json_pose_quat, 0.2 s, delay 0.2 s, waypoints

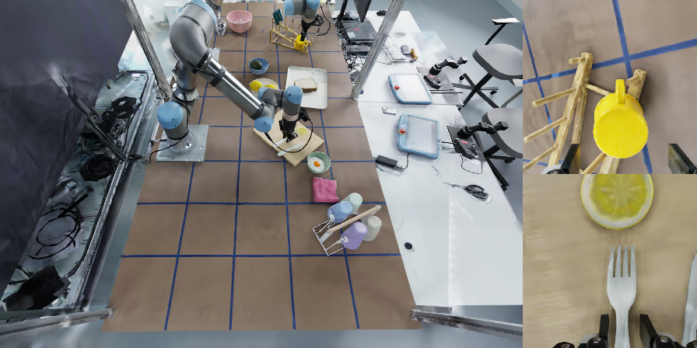R 566 -356 32, -1 0 -100, 54 -84 -1, 31. L 709 435 148, 0 51 -86, -21 -84 -50, 78. Camera 423 -1126 1010, 1 49 -87, 100 0 1
{"right": {"position": [0.566, -0.356, 0.032], "rotation": [0.003, -0.959, -0.284, 0.003], "gripper": 0.031}, "left": {"position": [0.709, 0.435, 0.148], "rotation": [0.263, -0.959, 0.100, 0.027], "gripper": 0.078}}

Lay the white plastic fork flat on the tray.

{"right": {"rotation": [0.002, -0.961, -0.278, 0.002], "gripper": 0.000}, "left": {"position": [0.710, 0.435, 0.149], "rotation": [0.266, -0.959, 0.099, 0.027]}}
